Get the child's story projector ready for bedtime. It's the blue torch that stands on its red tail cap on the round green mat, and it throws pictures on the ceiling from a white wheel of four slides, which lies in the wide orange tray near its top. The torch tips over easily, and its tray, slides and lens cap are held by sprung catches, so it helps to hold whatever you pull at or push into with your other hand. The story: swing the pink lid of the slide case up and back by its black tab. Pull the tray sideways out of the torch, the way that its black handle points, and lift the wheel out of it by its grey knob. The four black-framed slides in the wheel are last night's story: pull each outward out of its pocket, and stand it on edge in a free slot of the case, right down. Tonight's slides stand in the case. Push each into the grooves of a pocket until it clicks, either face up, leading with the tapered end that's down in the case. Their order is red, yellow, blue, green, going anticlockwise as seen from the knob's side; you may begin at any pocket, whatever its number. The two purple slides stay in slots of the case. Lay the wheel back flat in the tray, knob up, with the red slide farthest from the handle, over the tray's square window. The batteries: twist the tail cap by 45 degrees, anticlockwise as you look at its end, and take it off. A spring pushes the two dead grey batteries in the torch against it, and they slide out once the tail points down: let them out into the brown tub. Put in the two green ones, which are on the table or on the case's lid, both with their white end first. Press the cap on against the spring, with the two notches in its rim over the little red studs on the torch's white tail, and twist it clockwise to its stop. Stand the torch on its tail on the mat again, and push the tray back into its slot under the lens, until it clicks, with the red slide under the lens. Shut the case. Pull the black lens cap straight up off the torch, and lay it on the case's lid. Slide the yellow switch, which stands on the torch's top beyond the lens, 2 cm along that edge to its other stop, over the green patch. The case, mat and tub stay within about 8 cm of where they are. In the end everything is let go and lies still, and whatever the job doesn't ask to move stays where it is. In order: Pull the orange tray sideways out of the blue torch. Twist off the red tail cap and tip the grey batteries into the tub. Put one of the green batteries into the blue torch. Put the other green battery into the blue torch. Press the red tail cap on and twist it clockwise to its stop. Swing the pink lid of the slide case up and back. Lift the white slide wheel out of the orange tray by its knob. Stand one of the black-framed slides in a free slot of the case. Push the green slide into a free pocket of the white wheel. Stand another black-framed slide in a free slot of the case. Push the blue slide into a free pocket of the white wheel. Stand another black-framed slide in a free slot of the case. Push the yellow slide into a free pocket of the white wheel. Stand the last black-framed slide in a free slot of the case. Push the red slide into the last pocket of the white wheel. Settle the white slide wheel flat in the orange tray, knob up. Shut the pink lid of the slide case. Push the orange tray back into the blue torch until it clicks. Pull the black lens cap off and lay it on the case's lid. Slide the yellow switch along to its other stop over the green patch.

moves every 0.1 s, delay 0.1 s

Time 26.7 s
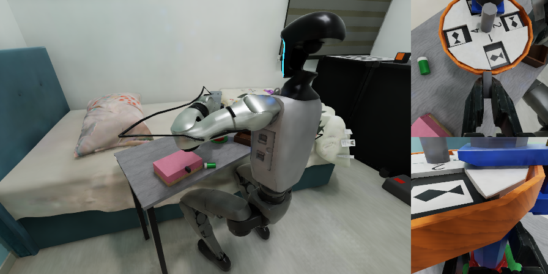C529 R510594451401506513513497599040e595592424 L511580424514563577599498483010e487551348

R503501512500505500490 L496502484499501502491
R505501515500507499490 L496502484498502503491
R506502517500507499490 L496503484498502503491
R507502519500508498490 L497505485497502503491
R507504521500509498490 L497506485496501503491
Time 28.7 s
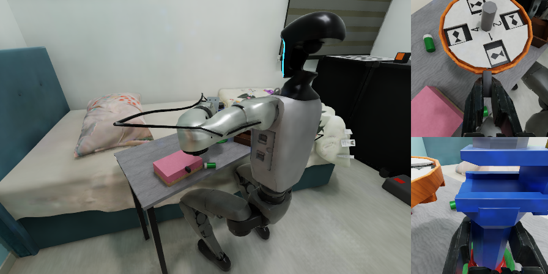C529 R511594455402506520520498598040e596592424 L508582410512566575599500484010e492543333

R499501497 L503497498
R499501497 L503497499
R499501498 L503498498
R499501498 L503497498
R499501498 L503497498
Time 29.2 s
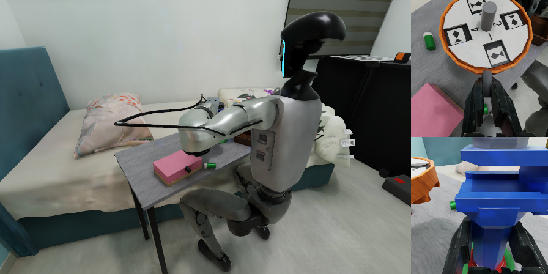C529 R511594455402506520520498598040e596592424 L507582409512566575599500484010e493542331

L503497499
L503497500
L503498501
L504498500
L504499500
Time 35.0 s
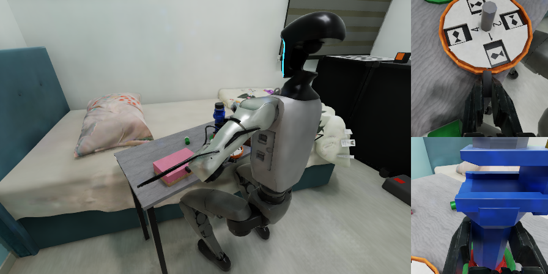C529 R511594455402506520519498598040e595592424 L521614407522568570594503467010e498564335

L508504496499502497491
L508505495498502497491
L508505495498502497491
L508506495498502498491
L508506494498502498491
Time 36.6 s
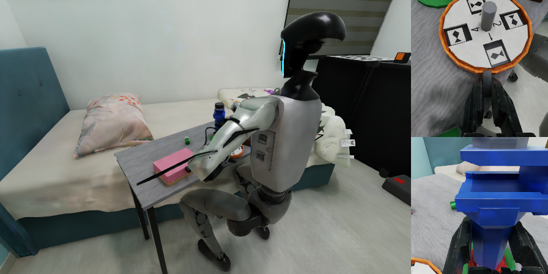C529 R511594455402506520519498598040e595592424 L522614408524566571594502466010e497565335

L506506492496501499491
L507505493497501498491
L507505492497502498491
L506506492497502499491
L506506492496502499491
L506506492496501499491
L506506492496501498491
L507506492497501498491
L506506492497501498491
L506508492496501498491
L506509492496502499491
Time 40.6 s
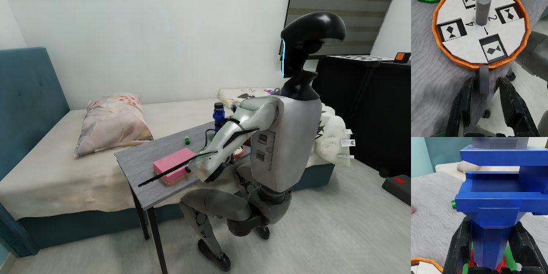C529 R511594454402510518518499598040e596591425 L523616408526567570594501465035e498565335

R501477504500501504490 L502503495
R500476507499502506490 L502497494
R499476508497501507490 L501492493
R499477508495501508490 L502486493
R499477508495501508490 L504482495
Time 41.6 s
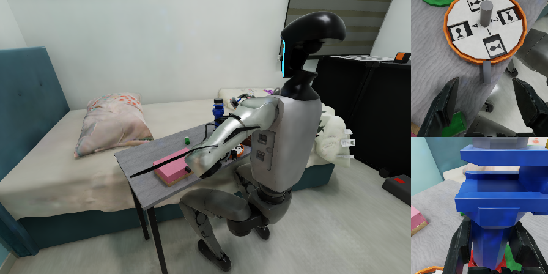C529 R510589456402509515517519597040e594590427 L520609405522569570594506465077e496560334

R498482509492501509490 L501483509507504502500
R498482509492501508490 L501484512508504503500
R498481509491500509490 L499484514509505504500
R498481509492500509490 L498485514509505506500
R499482509495501508490 L500488511507504504500
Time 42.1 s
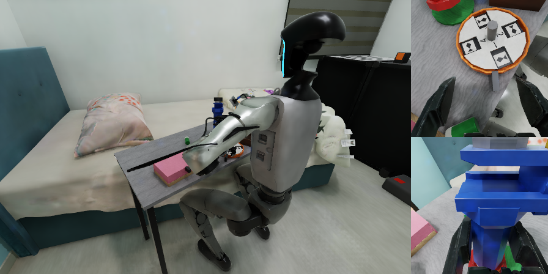C529 R509588457401506513515534593040e592590427 L518604410520563575592515463079e495559334

R499483509495501507490 L499489510507503504500
R499483509493501508490 L498488512508504504500
R498482509491501509490 L497486514510504505500
R498482509491501509490 L497485515510505506500
R498482508495501508490 L500488511507504504500e496497506
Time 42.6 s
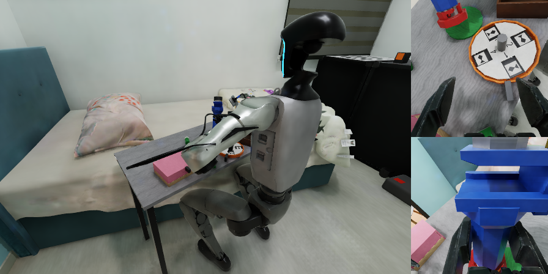C529 R508588459401504513513547587040e590590427 L515601414517558580589526462079e494559336

R498482508495500508490 L500488511507504504500
R498482508493500508490 L500489511507504504500
R498482509491500509490 L499488512508504505500
R498482509491501509490 L498487514509505506500
R499483508494501508490 L501490509507504504500
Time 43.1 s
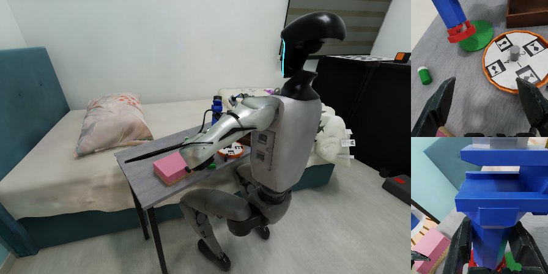C529 R507587460401501512510559580040e588590428 L513597419515551585584538462079e492558338

R499483508494501508490 L500490510507504504500
R499482509493501508490 L500488511508505504500
R498481509491501509490 L499487513509505506500
R498481509491500509490 L499486513509505506500
R498483508494501508490 L501489510507504504500
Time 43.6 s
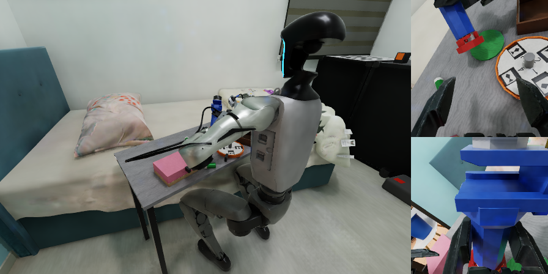C529 R506586462401498511507570571040e586590428 L510594424514544589579549464079e492559340

R499483508494501508490 L500489510506504504500
R498482508493501508490 L500489511507505505500
R498482509492500509490 L499487513509506506500
R498482509491500509490 L498487513509505506500
R499483508494501508490 L500489509507504504500
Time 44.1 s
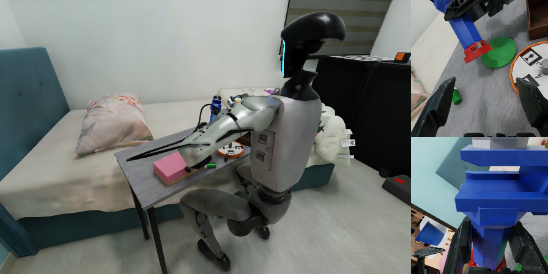C529 R505586463401495512504579561040e584590428 L507590429513537592574558466079e491560342

R499482507494501508490 L500489510506504505500
R498482508493501508490 L500487511507505505500
R498482509491500508490 L499486513509506506500
R498482509490500509490 L499487513509505506500
R499483508494501508490 L500489510507504505500
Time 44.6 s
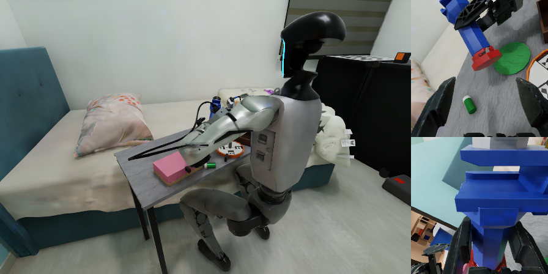C529 R505585465401493512499587550040e582589429 L505587433514529595567567469079e491561345

R498483507494501508490 L500489509506504505500
R498483508493501508490 L499487510507505506500
R498482508491500508490 L499486512508505506500
R498483508492500508490 L499487512508505506500
R499483508494500508490 L500489510507505505500
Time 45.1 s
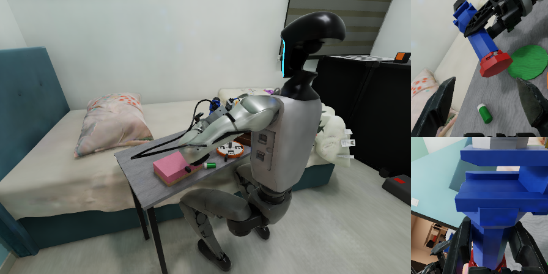C529 R504584466401490513496592538040e580589429 L503583438515522596561575473079e490562348

R498483507494501507490 L500489509506504505500
R499482507495501507490 L501490508506504504500
R498481506495500508490 L501489508506504504500
R499482507496500507490 L501490507506504504500
R499483506496500507490 L501490507505504504500
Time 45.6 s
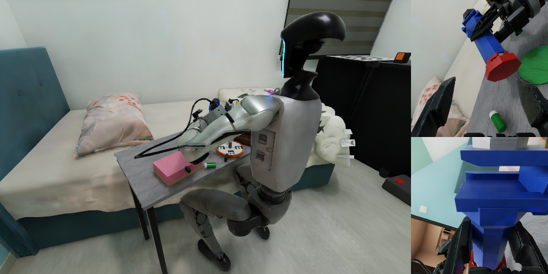C529 R503584468402489514493596529040e579588430 L501581441517516597555581477079e490563351

R499482505497501507490 L502490506505503503500
R499483506497501507490 L502490506504503503500
R499482505498501507490 L502491505504503502500
R499483506498501506490 L502491506504503502500
R499482505499500506490 L503492505504503502500
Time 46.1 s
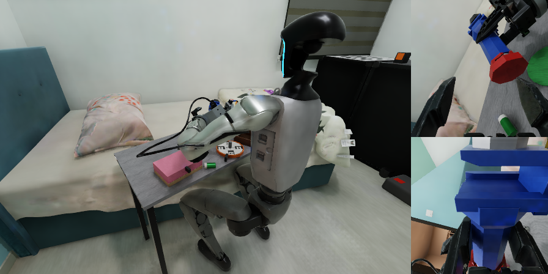C529 R503584468402487515490597523040e578588430 L499580443517513598551583480079e490563353

R499483506496500506490 L504492503503503501500
R498483506494500507490 L504493502502503501500
R499482507494501508490 L504494501502503500500
R498482507494501508490 L504494501
R498482507495500508490 L505494501
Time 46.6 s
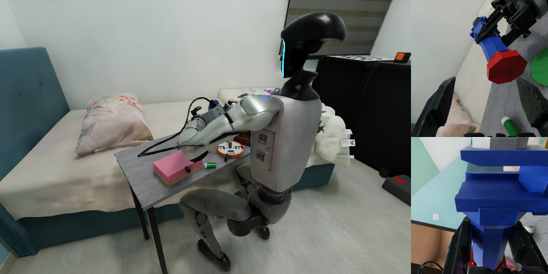C529 R502584469402486516488598514040e577587430 L499579443518512598550584480079e490563354

R498482507495500507490 L505494501
R499483506497500506490 L505494501
R500482505497501507490 L505494501
R499482505496500507490 L505494501
R499482506495500507490 L505494501
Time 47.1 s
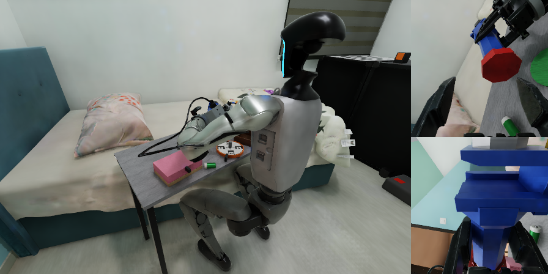C529 R502583470403484516484599506040e576586431 L499579443518512598550584480079e490563354

R498484506495500507490 L504495501
R498483506495501507490 L503495501
R498482506495500507490 L502496501
R499481506495500507490 L501497501
R499482505497500507490e490496500 L501497501
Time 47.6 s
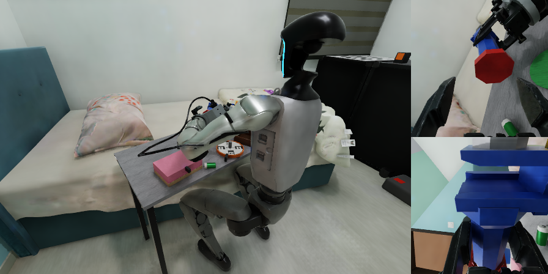C529 R501583471403483518482598496040e574586431 L500579443520511597550584480079e490563354

R500483504499501506490e491498499 L500498501
R500485504502501504490 L500498501
R501486505503501503490 L500498501
R499485503503500503490 L500498501
R499485503503500504490 L500498501
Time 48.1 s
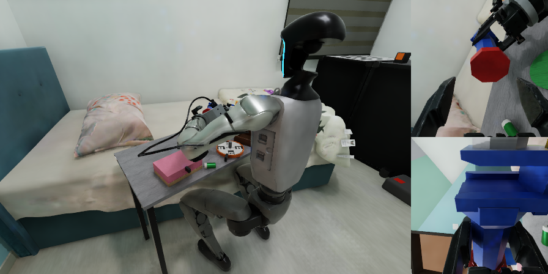C529 R501582472403482519480598493040e573586430 L501578444520511597550584480079e490563354

R500484503503501504490
R500485503503501504490
R500484503503501504490
R500485503502500504490
R500485503502500504490
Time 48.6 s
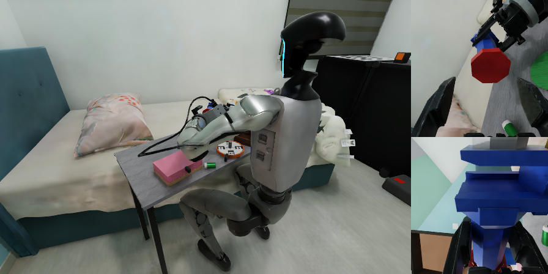C529 R501582472403482519480598493040e572586430 L501578444520511597550584480079e490563354

R500485503502500504490
R500484504503501504490
R500484504503501504490
R500487503502501504490
R500488502502501503490
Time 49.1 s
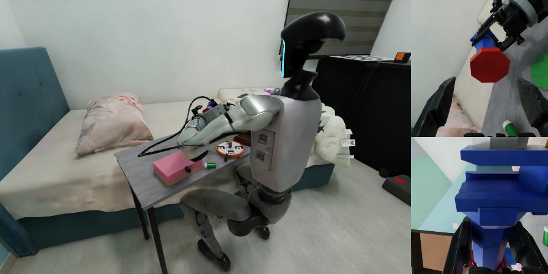C529 R501581472404481518480598493040e572585430 L501578444520511597550584480079e490563354

R500488502502501503490
R500489502502500503490
R500491502501500503490
R500491502
R499491501
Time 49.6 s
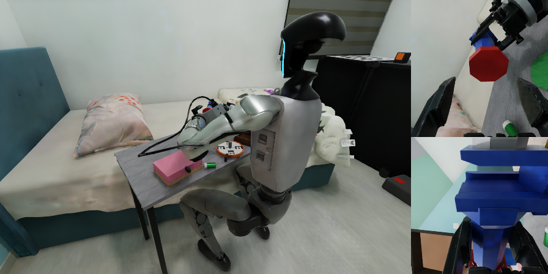C529 R501581472404481519479598494040e572585431 L500578444520511597550584480079e490563354

R499490501
R499490501501500503490
R499490501
R499490501
R499490501502500503490
R499490501502500503490
R500492501
R500494502
R500494502
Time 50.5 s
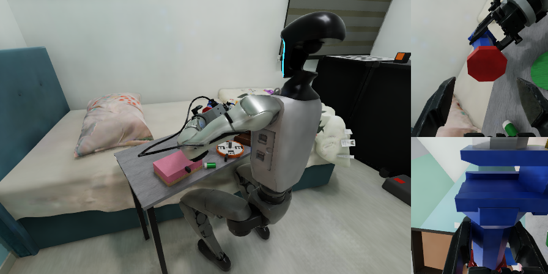C529 R501580472404479518478597494040e572585431 L500578444520511597550585480079e490563354

R500494502
R501494501
R501494502
R500495501
R500496501
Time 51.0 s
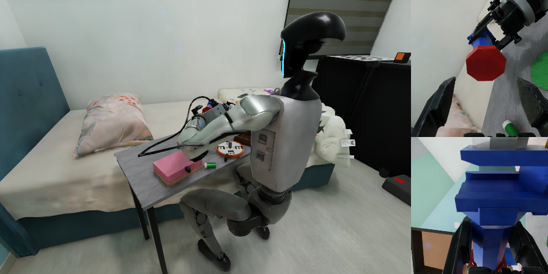C529 R501580472404479518478597495040e572585431 L500578444520511597550585480079e490563355

R500496501
R500496501
R500496501
R500496501
R500496501
R500496501
R500497501
R500497501
R500497501
R501497501
R501497501
R501498501 L500500506501499500500e501503506
R501498501 L503500521502499498500e503508520
R501498501 L508502534503499497500e506512533
R500498501 L509506532e507510531
R500498501 L503509516e504505516
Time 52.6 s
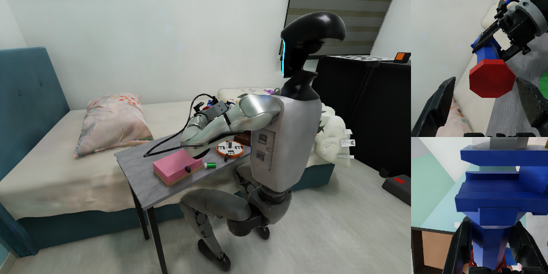C529 R501579472404478518477597495040e572585431 L504577454521505598553584484079e491566361

R501498501 L499507504
R501498501 L499504500
R501498501 L500502500
R500498501
R500498501
R500498501
R500498500
R501498501
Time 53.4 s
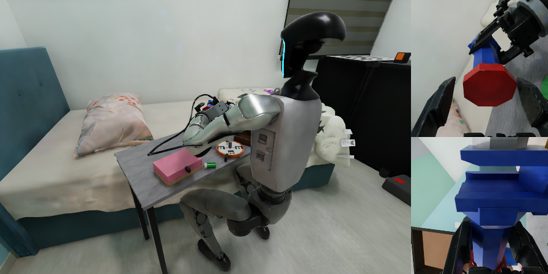C529 R501579472404478518477597495040e572585431 L503578455519507598552584484079e492567364

R501498501
hold
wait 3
L499500500500500500460
L499500500500500500460
L499500500500500500460
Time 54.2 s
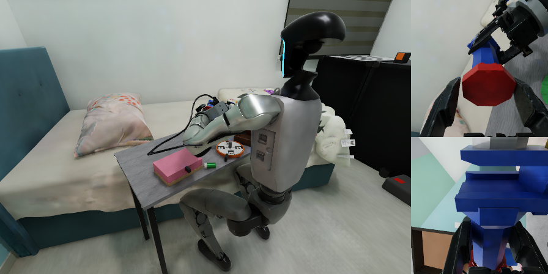C529 R501579472404478518477597495040e572585431 L504578455520507598552584483058e492567364

L499500500500500500460
L499500500500500500460
L499500500500500500460
hold
hold
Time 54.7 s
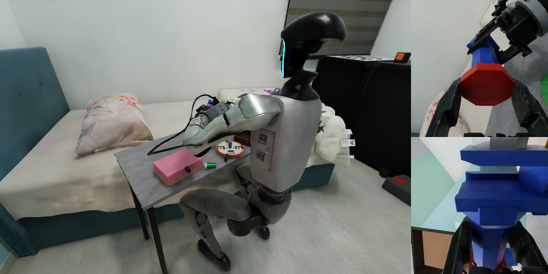C529 R501579473404478518477597495040e572585431 L504578455520507598552584483058e492567364

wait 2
L499500500498499493490
L499500500496498485490
L499500500495498479490
L499500500495498477490
L499500500494498477490
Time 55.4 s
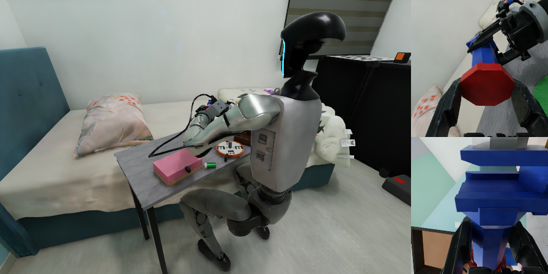C529 R501579472404478518477597495040e572585431 L504578455520508598566572480058e492568364

L499500500494497477490
L500500500494497477490
L500501500494498477490
L500501500494498477490
R499500498 L500501500494498477490
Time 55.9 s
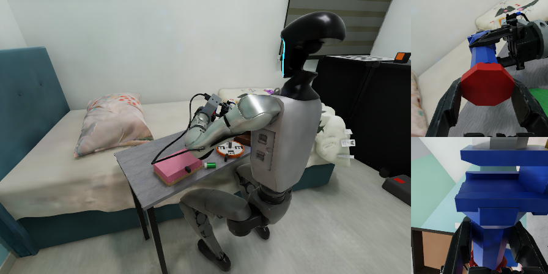C529 R501579473404478519477597496040e572585431 L504578455520510598586546478058e493569364

R499500498 L500501500494498477490
R499500498 L501501500494498477490
R499500497 L500501496496498485490
R498500496 L499500492498499492490
R498500496 L499500490
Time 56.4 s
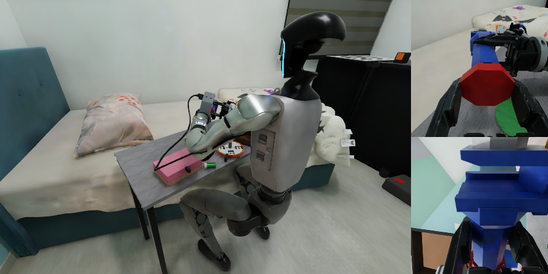C529 R501579473404478519477597496040e572585431 L503578454520511597595522478058e494570363

R499500497 L499500490
R499500498 L499500492
L499500492
L498500492
L498500492
